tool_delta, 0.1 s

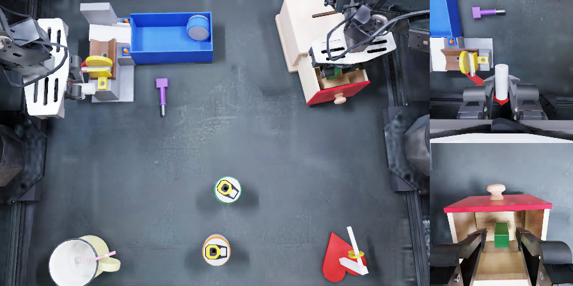R 250 666 274, 0 100 -1, -98 0 -17, 39. L -243 566 200, -1 100 2, 4 2 -100, 15. Camera 744, 0 98 18, 100 0 0

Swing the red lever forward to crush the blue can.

R500500500500500500501 L500503501499500500529
